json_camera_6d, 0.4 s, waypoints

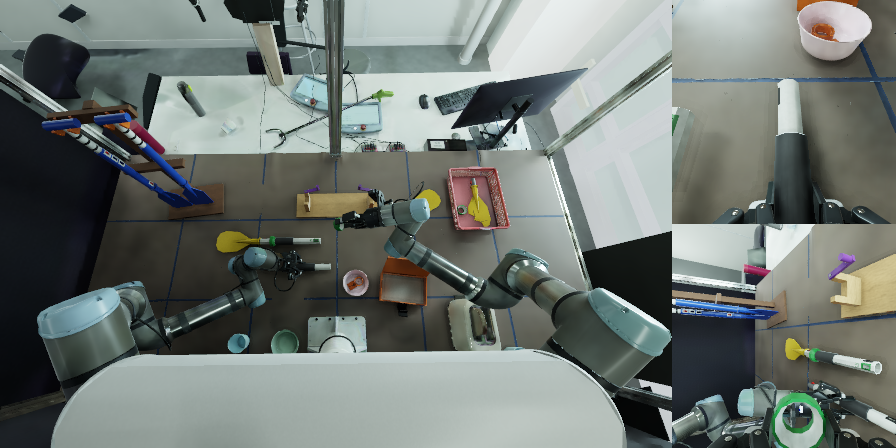R 19 -1 1006, -87 15 47, 49 28 83, 50. L -161 208 1252, 51 27 82, 1 95 -32, 37. Camera 1276, -1 -32 -95
{"right": {"position": [0.019, -0.001, 1.006], "rotation": [0.002, -0.949, 0.315, 0.492, 0.276, 0.826], "gripper": 0.050}, "left": {"position": [-0.161, 0.208, 1.252], "rotation": [0.858, -0.169, -0.485, 0.009, 0.949, -0.316], "gripper": 0.037}}

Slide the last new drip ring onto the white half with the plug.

{"right": {"position": [0.018, -0.001, 1.006], "rotation": [0.000, -0.948, 0.319, 0.502, 0.275, 0.820], "gripper": 0.010}, "left": {"position": [-0.161, 0.206, 1.246], "rotation": [0.856, -0.168, -0.488, 0.006, 0.949, -0.316], "gripper": 0.000}}
